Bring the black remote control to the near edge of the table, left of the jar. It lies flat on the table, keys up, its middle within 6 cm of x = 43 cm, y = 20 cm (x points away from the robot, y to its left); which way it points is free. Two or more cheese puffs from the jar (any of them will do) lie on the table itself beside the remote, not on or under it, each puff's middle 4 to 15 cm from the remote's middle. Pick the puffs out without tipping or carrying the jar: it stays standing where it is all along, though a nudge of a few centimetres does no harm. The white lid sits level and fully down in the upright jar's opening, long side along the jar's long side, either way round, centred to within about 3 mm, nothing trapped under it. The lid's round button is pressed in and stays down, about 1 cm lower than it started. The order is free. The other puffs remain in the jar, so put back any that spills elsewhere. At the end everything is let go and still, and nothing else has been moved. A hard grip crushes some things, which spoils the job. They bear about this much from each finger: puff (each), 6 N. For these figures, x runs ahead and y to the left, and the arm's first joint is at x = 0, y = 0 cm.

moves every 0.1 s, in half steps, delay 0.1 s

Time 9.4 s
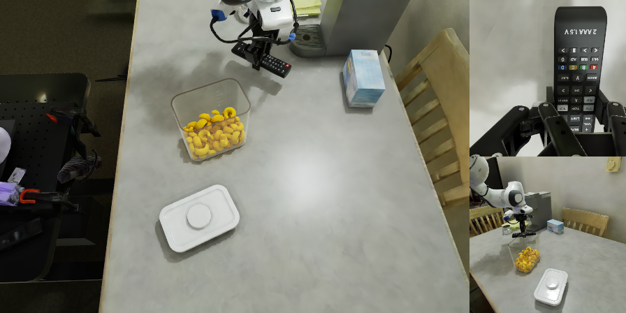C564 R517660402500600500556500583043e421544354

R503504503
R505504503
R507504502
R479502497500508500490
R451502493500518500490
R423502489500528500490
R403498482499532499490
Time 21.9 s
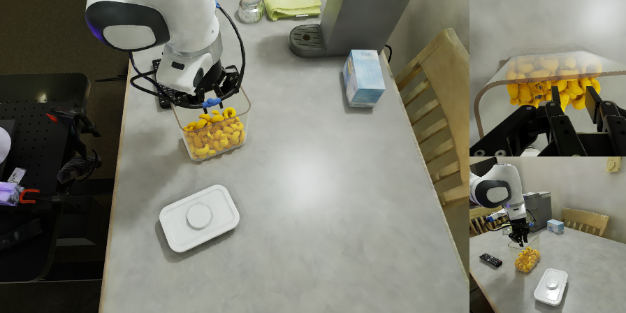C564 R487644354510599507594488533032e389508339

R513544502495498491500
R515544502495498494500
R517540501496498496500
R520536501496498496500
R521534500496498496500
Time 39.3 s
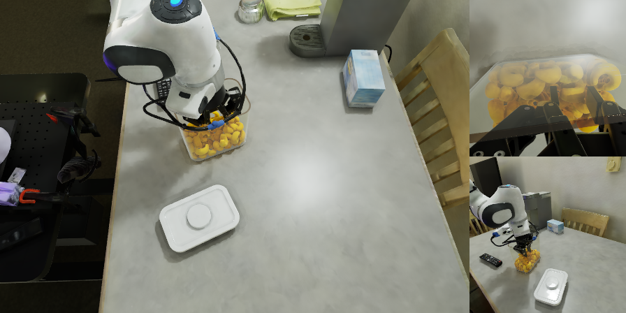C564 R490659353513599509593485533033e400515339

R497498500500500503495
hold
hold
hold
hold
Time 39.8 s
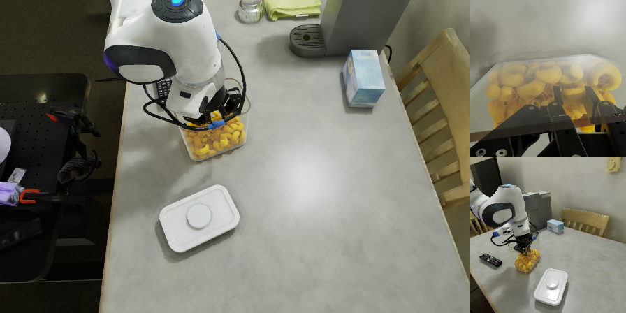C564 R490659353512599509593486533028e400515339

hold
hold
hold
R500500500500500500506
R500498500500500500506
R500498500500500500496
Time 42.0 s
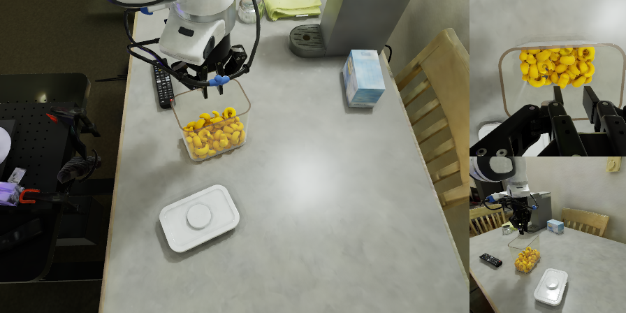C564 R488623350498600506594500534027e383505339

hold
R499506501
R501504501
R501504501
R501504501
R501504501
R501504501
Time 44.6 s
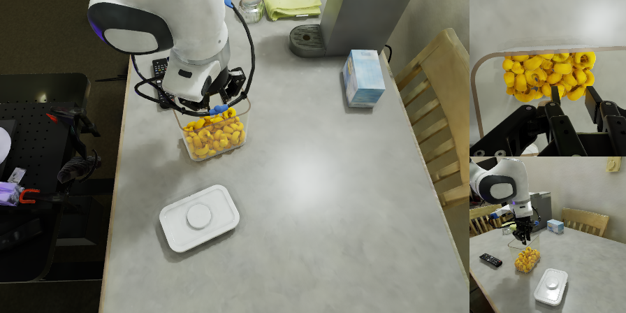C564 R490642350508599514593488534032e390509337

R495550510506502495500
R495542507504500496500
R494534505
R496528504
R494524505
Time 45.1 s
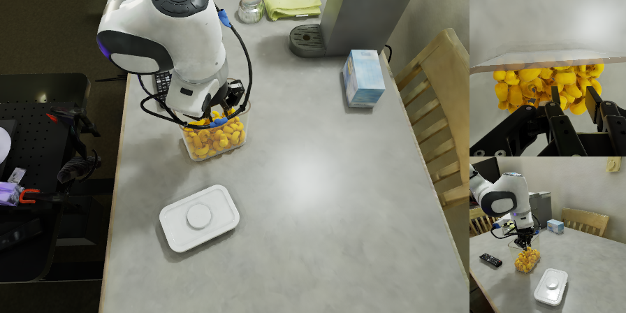C564 R490650351510598516593485534032e395512337

R496522504
R497522505
R497522505
R498516504
R497512503
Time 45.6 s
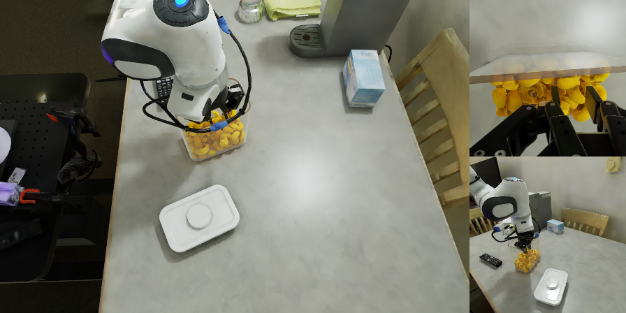C564 R490654352510598516593485534032e397513337

R497506503
hold
hold
hold
hold
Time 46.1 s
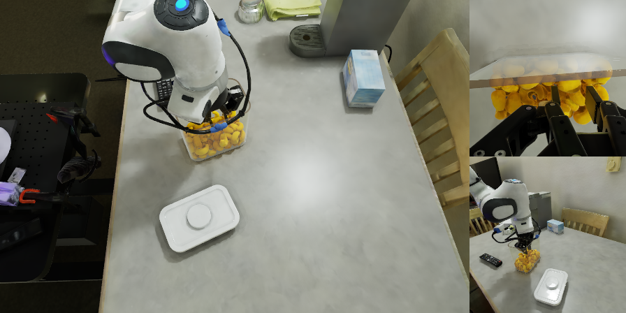C564 R490654352510598516593485534032e398514337

hold
hold
hold
hold
hold
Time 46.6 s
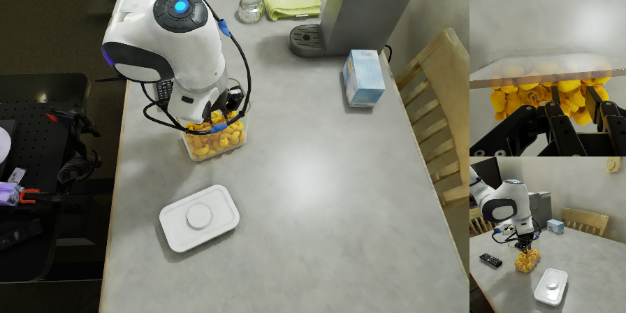C564 R490655352510598517593485534032e398514337

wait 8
R500502500
R501506501501502501500
R501508501
R503512503
R503516503
R503518503
R503518503
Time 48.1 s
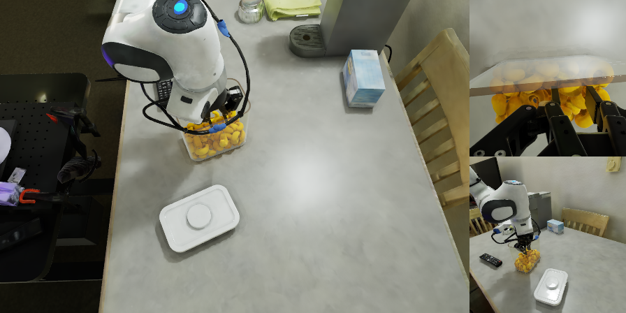C564 R490656353510598517593485533032e398514337

R505518503
R505518503
R507516502
R507516502
R508516503
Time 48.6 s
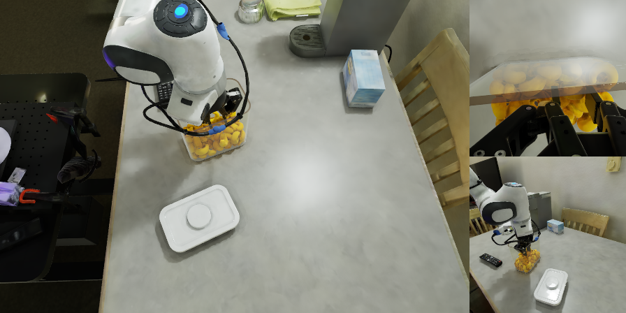C564 R489657353510598517593485533032e399515337

R508514503
R508512503
R508510503
R508508503
R510506502
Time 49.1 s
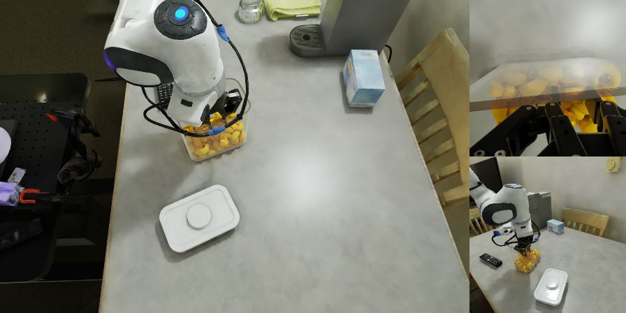C564 R489658353510598517593485533032e400515337

R510504502
R507502502
R504502502
hold
hold
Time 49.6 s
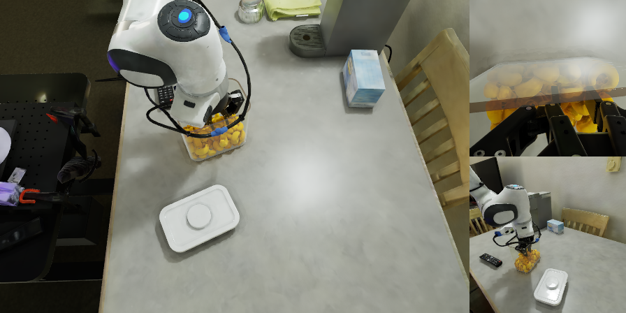C564 R490659353510598517593485533032e401516337

hold
hold
R499498501500500500494
R499498501500500500494
R497498500500500500495
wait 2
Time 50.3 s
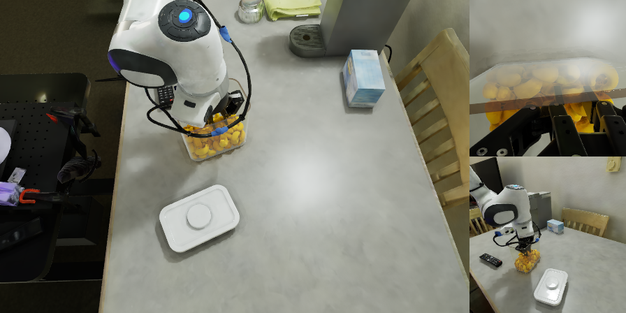C564 R491659353510598517593485533026e400516337

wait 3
R497486497
R497474497
R496456496
R493442493
R489450494
R485462492
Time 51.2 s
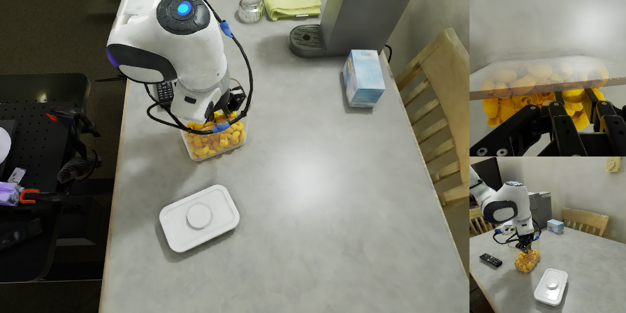C564 R492654354511598517593483533026e399515337

R482478492
R481490490
R481494490
R482494489
R486494491
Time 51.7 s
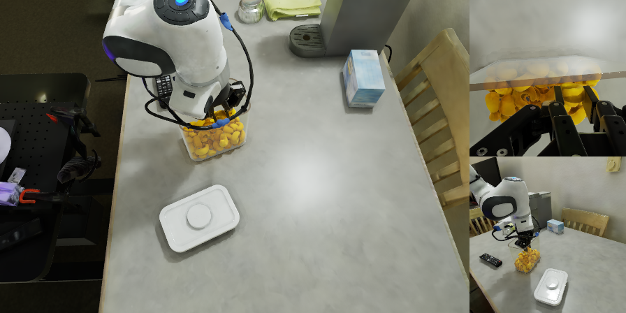C564 R491652354511598517593484534026e397513337

R491492492
R495494494
R497498497
hold
hold
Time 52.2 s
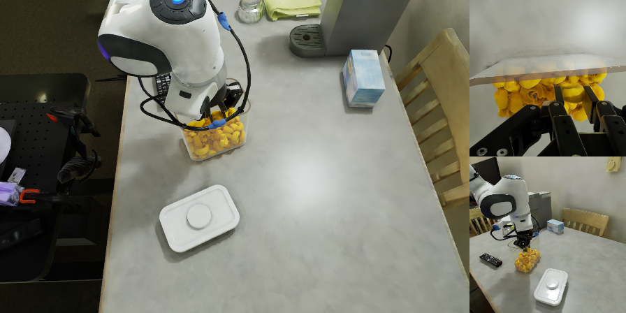C564 R490651353510598517593485533026e395512337

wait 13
R501472499
R500442494
R496402493494498503500
R489370491488496508500
R480348496478494512500
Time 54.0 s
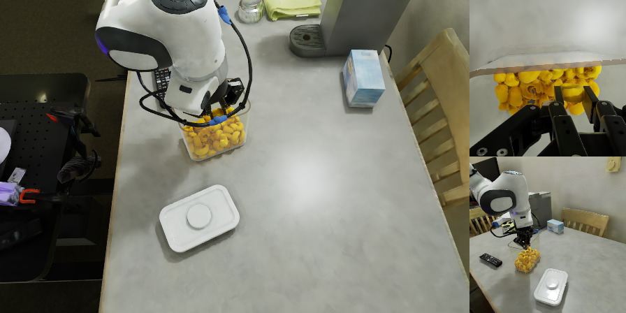C564 R490644351509599515593487534026e391510338

R476340503474492516500
R465376536477494513500
R457414563484496509500
R453452577490498507500
R451488584494498505500
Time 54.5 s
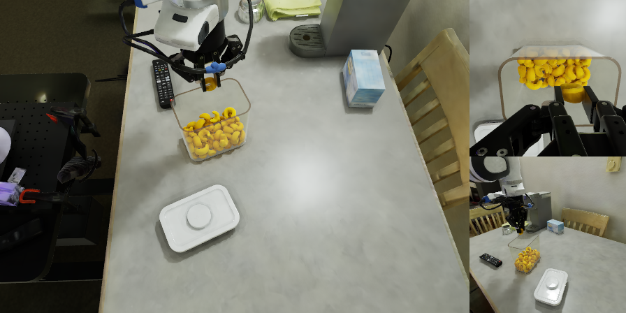C564 R486622357502600502592498538026e380504340

R450512585
R448526586
R453548574
R464564562
R473580554
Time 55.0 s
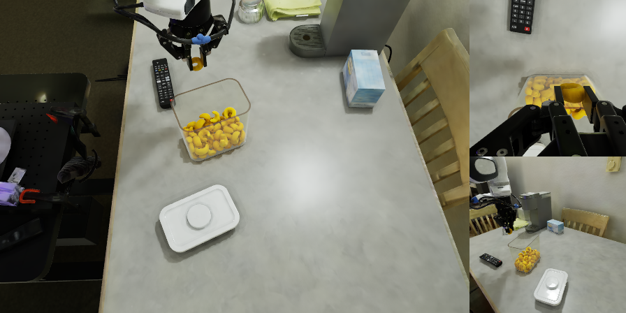C564 R478627370499600500592501539026e380504343

R484564536
R490570533
R494576532
R494586535
R493570531
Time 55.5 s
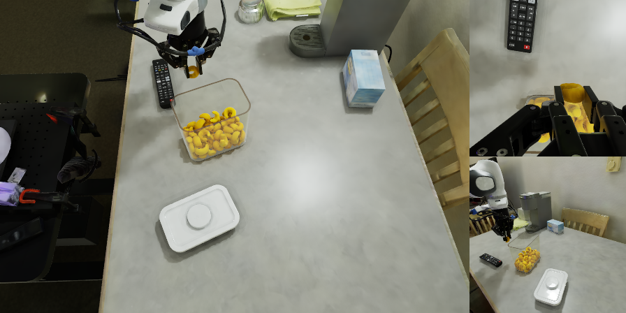C564 R476641375499600499592501539026e385507345

R493574531
R496574528
R497574527
R497572524
R499564520
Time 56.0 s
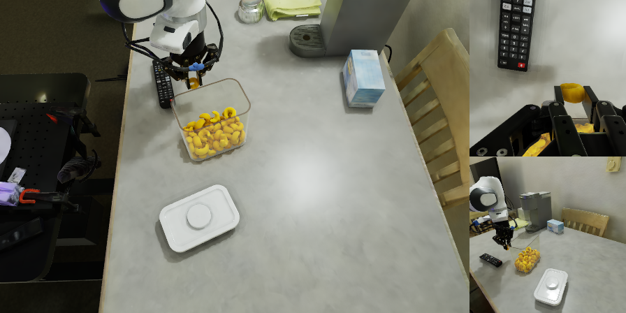C564 R474654378499600500592501539026e393511347

R501554516
R505542512
R507532510
R508526509
R508522509
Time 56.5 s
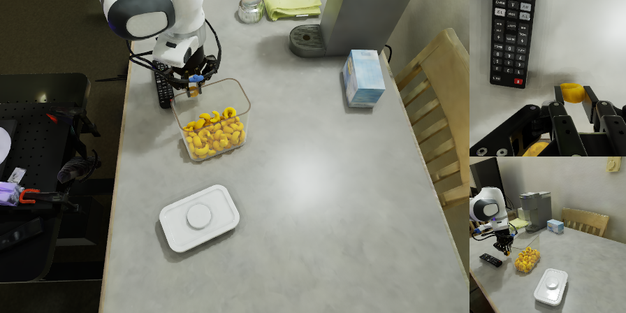C564 R473663379498600500592501539026e398515348

R511522509
R511522509
R511522509
R511516509
R511510509
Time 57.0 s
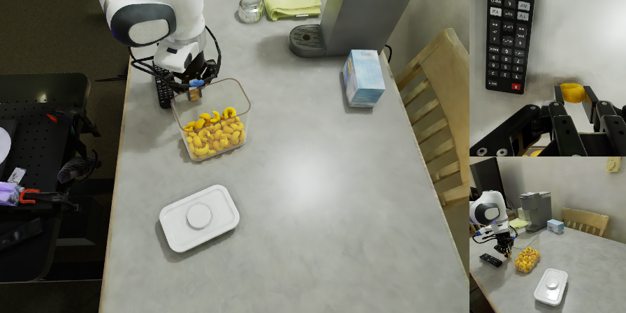C564 R473666379498600500592501539026e400517349

R511506509
R511502509
R507502507500500497517
R504502504500500497517
R501502501500500500515
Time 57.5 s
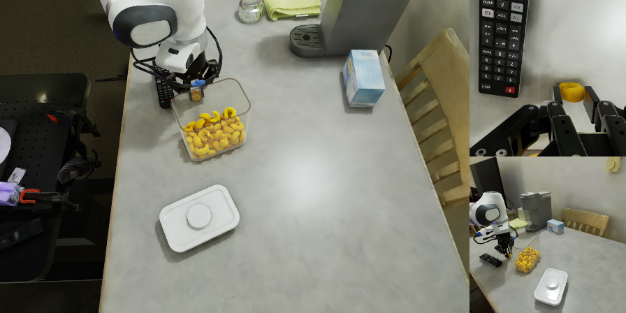C564 R474667380500600500592500539038e401517349

R500502500500500500505
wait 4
R500472500
R500444500
R500402494
R495366486
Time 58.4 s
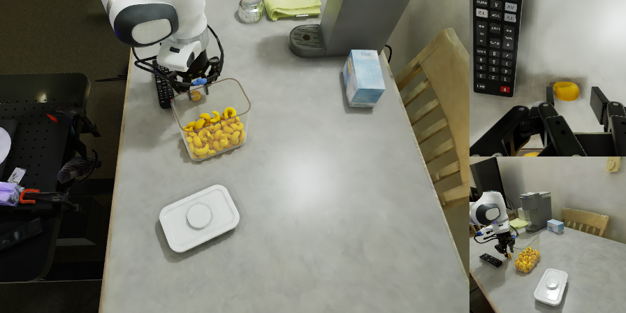C564 R476664381502600500592498539043e398515349

R493344474500500503479
R491334463501498504479
R495342446503502503481
R497352433501506501491
R503388422499516496500
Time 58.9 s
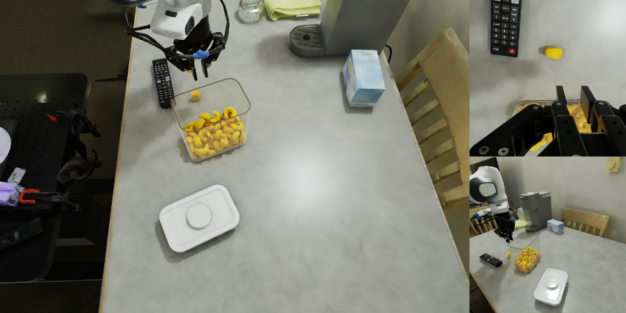C564 R480637374504600499593497536021e386507346

R506418417496524490500
R501452432496524493500
R500480428493528490500
R504496424489534485500
R510516418487536482500
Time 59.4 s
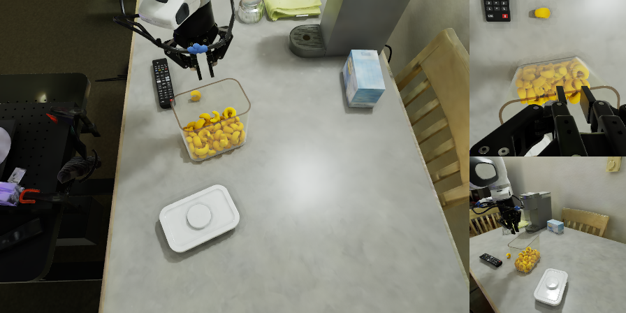C564 R485628361511599494597491521021e379504342

R515532417487536482500
R511534434491528487500
R510556451495520491500
R510576467497512494500
R510588475499508496500
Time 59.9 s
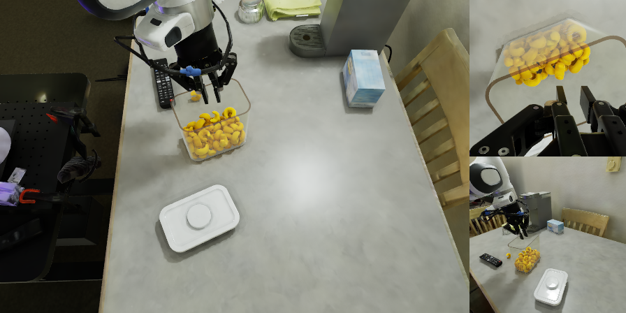C564 R489634349518597485598483505021e383505341

R510592478
R508584482
R511570485
R512554489
R513542491
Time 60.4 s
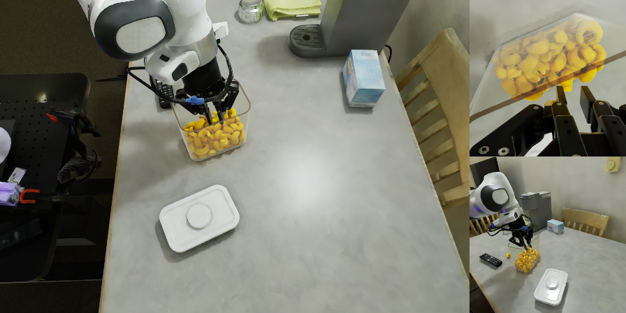C564 R490649347518597485598482503021e392510341

R513534494
R512528492
R510524493
R509520495
R509520495
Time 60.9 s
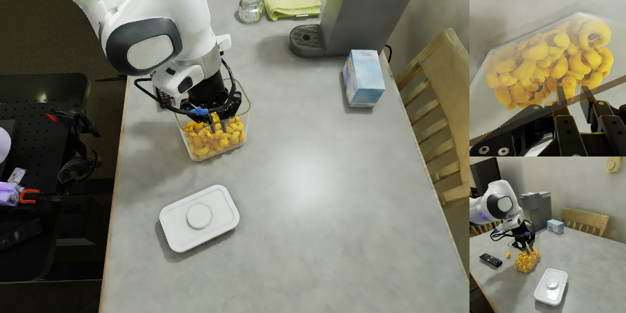C564 R491655346518597485598482503021e397513342

R509520495
R506516495
R504512496
R503506497
R504502499
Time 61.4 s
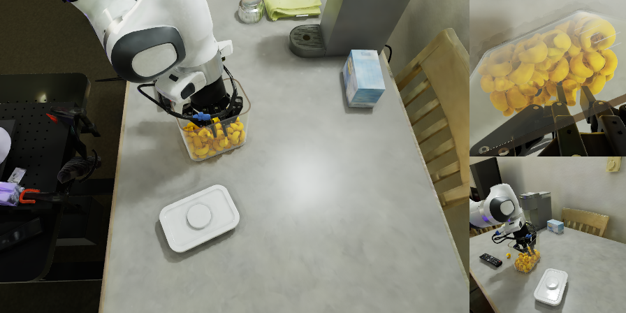C564 R492657345518597485598482503021e399515342

hold
hold
hold
hold
hold
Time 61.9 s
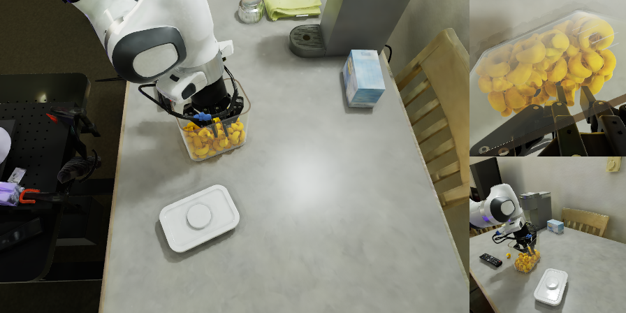C564 R492657345518597485598482503021e399515342

R500504500
R500508500
R501510499
R501512499
R501512499
R501510499
R501508499
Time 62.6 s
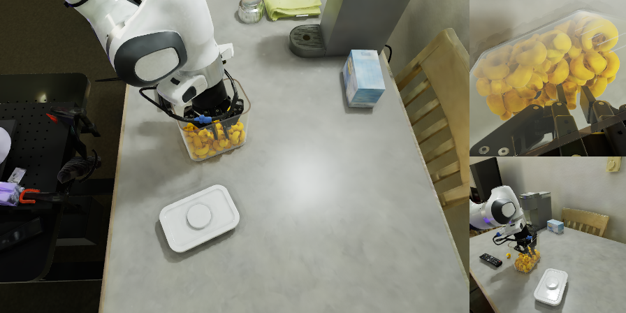C564 R492659345518597485598482503021e400516342

R503508500
R503506500
R503506500
R503506500
R503506500
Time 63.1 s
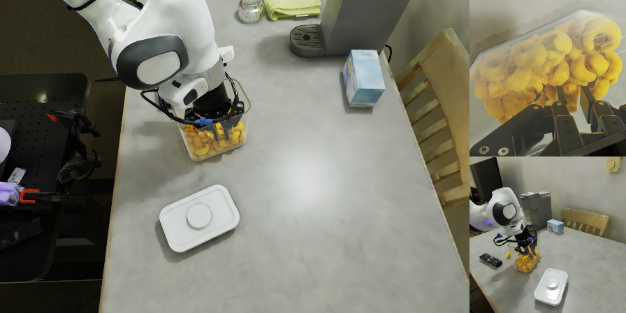C564 R493661345518597485598482503021e401517342

R500504500
hold
hold
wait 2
R500500503500500500494
R500500500500500500494
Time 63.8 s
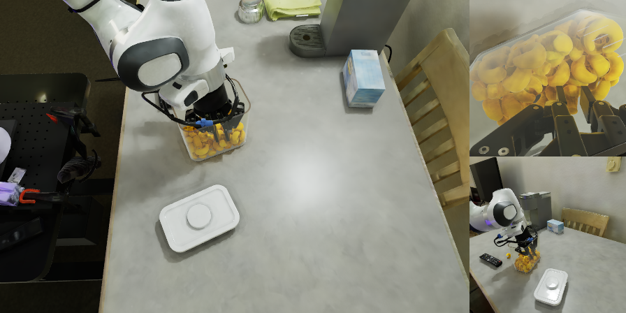C564 R493661345518597485598482503020e402517342

R500500500500500500495
hold
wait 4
R500500500500500500506
R500500500500500500506
R500500500500500500496
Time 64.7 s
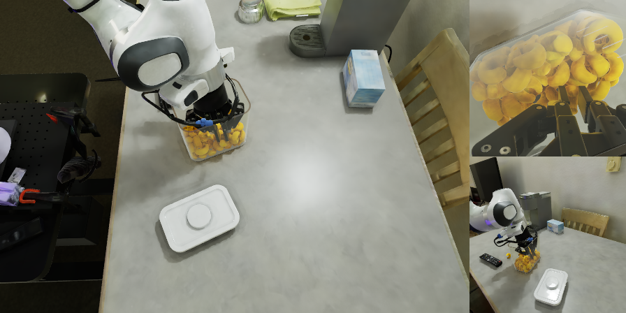C564 R493661344518597485598482503021e402517342

R500500500500500500493
R500500500500500500495
hold
hold
hold
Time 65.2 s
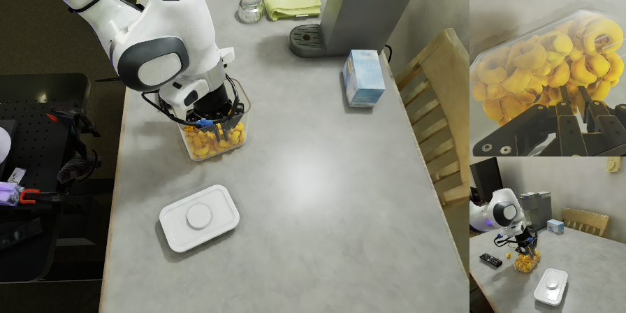C564 R493661344518597485598482503015e401517342

R499488501
R497476503
R494452505
R490430507
R487436506
R480450505
R474470504501500507500
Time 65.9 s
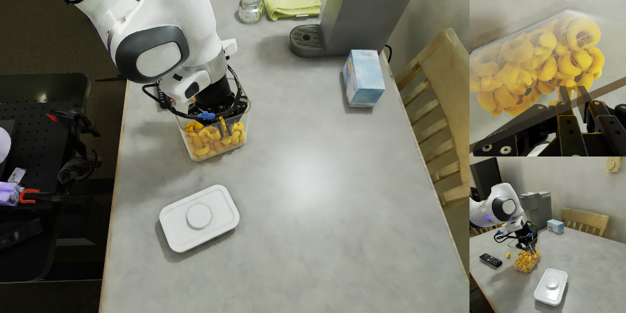C564 R496654345521596484598479503015e399515342

R470484503501500507500
R470490503501500507500
R474490501501498507500
R483490499
R493492498
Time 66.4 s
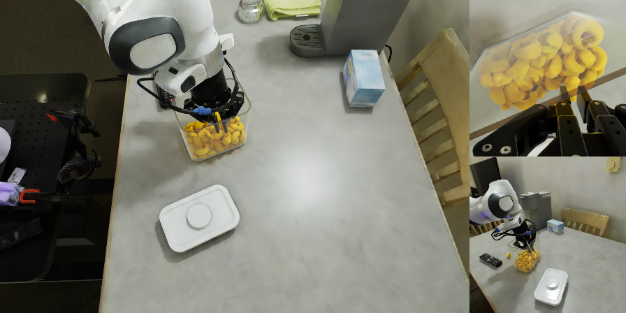C564 R492653346518597484598482503014e396513342

R499496496
R502500496
R503504497
R503504500
R504504502
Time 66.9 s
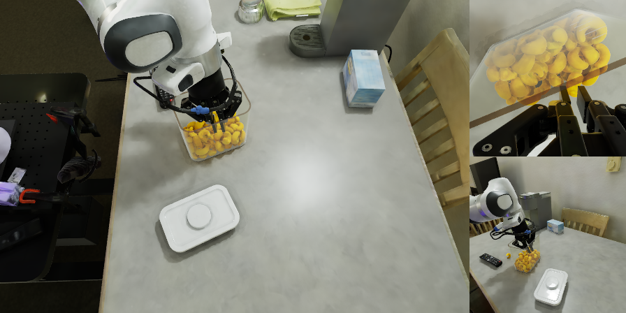C564 R491652345517597485598483503014e395512341

R504504502
R504504502
R504504502
R504504502
R504504502
R506504500
R504504502
R506504500
R506502500
R506500500
R506500500
R506500500
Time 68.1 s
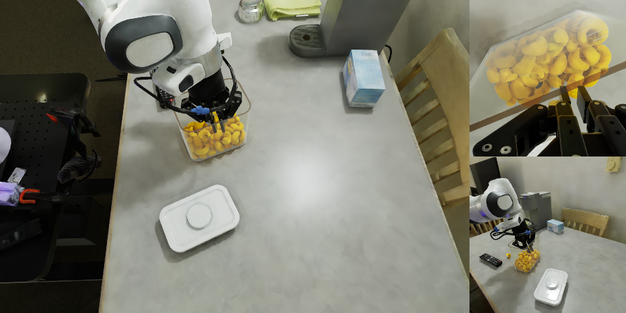C564 R491652345517597485598483503014e395512341

hold
hold
hold
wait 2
R503504500500502492507
R506510500501504483507
